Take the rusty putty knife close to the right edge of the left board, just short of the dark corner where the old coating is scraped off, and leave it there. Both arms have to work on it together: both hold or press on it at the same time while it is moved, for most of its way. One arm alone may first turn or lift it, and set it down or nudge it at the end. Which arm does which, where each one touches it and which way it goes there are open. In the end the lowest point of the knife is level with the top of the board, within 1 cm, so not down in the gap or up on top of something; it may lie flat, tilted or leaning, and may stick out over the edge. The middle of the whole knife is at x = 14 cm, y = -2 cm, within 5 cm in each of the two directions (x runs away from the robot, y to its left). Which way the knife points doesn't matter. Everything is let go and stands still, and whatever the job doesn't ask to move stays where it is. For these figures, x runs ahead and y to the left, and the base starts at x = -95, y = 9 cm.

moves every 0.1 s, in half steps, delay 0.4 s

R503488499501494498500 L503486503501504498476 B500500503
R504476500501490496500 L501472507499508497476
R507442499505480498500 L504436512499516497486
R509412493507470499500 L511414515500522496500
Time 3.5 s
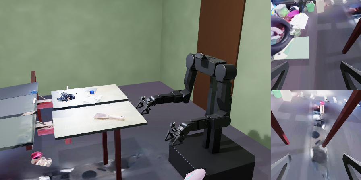C520 R507737767418552477465486593099e615715816 L559739637425552459462516591099e670715677

R508392486506464500500 L516392509495524496500
R506386481506464500500 L514392514496524494500
R507390473506462500500 L510394517495524496500
R510396470506462500500 L505392515494524498500
R512408470509462499500 L501394513494524498500
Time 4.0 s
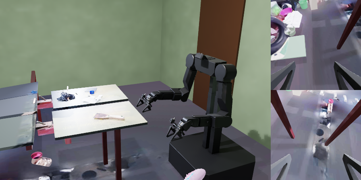C520 R511729766427559466448485584099e611712823 L561730641425559470472514595074e671714673

R514412469508462497500 L501400513494524498500
R516418465508462497500 L503410519495524496500
R515424463510462497500 L502416522496524494500
R519432458510462497500 L500422526496524494500
R518438455508462497500 L500426528495524496500e478450426
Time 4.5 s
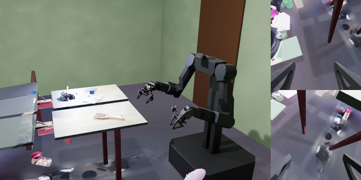C520 R515707759446566448422484561099e597703831 L565710649427567488494512599074e671709663

R520446454509462493500e418426512 L499438536496526494500e480442421
R518454455512464492500e416414512 L503446531493528491500
R517462462515464495500 L498448538496526494500
R520462450509464493500 L495454539498524495500e469444442
R524470441510464491500e430428470 L496460543499526493500e475430432
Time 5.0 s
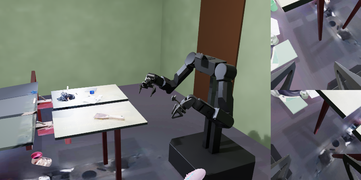C520 R522690748470571436405485528099e580692832 L566694656431573505515508599074e665702651

R525470432510462491500e429420463 L500466532491526490500
R524476441514462493500 L496472542497524492500
R516484450510472491500 L497480540499520493500e472440457
R515492452506480491500e460448465 L499486523496516494500e485442457
R517496457505482493500e465442475 L499488513493514497500
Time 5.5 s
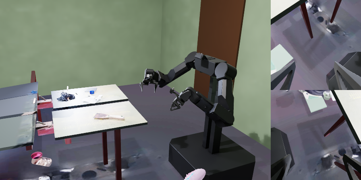C520 R529680735496578437401490494099e562675829 L566683667440578520537504593074e658690638

R508494475508484497500 L499494519497512497500
R502494479505488498500 L497496518500510496500e488458476
R504500478504490495500e479458483 L495494517501508498500e489448468
R513498473502490494500e478450485 L498496499493506497500
R503496488506494500500 L501500498494504498500
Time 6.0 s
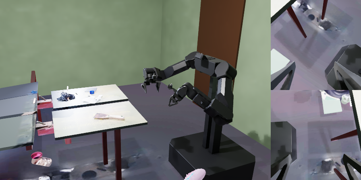C520 R535676724514581444405495470099e551661820 L566680675448581528550502587074e652680630

R499494491503494499500 L499500508498506499500e496460477
R503500488503494497500e487462489 L497498507500506500500e496450473
R502498484503494497500e484450487 L501498496494504498500
R502494490504494500500
R498496495 Le499470487
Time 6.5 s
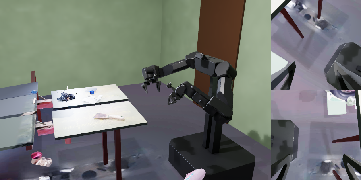C520 R536675720519582447408497462099e547652816 L565679680452582532555500583074e649674627

Re498488499 Le499470487
Re497488501 L502498490
L499500491
R496494500 L500500494
R496496500 L500500494
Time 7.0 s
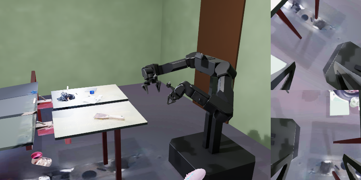C520 R537675718523583449409499458099e545646814 L565679682454582533557499582074e648668624

R496498500 L500500494
L500500494
L500500494
L500498494
L500498494
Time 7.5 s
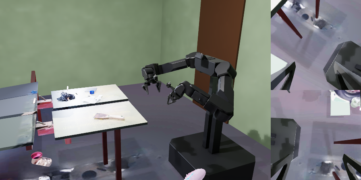C520 R537675718523583449409499458099e545645814 L565679681454583533557499582074e648666623

L498498493
L500498496
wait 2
B504497502
B508495505
B512492506
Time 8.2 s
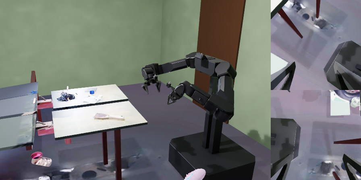C520 R537675718523583449409500458099e545645814 L565679680454583532557500582074e648665623

B516490507
B517488507
B518488507
B517488507
B517488507
B517488508
B517488508
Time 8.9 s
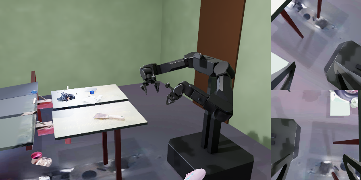C520 R534675716524583450410500456099e540645813 L562679679453583531556500583074e647665623

B518488507
B518488507
B518488507
B518488507
B517488507
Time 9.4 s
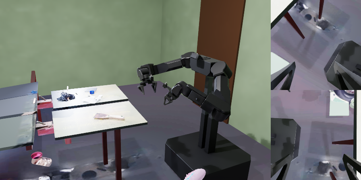C520 R529675715525583450411500455099e533645811 L558679678453583530554500584074e643665623

B517488507
B517488508
B517488508
B517488508
B517488507
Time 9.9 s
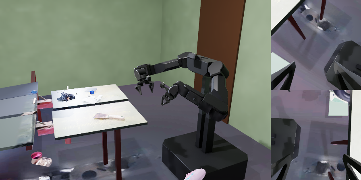C520 R523675713526583451412500453099e526645810 L553679677452583530553500585074e639665624

B517488507
B518488507
B518488507
B518488507
B518488507
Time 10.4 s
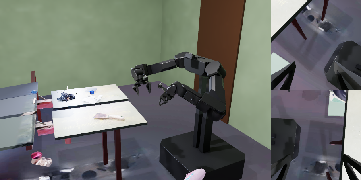C520 R518675712527583451412500452099e519645808 L548679676452583529551500586074e636665624

B517488508
B517488508
B517488507
B517488507
B517488507
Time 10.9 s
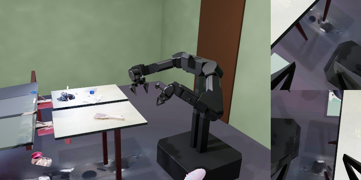C520 R513675710527583452413500450099e512645807 L544679675451583528550500587074e632665625

B517488507
B517488508
B517488508
B517488508
B518488507
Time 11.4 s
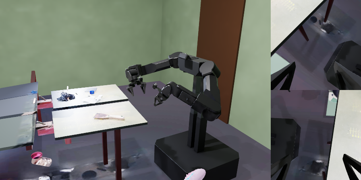C520 R508675708528583452414500449099e505645805 L539679674451583527548500588074e628665625

B518488507
B518488507
B517488507
B517488507
B517488507
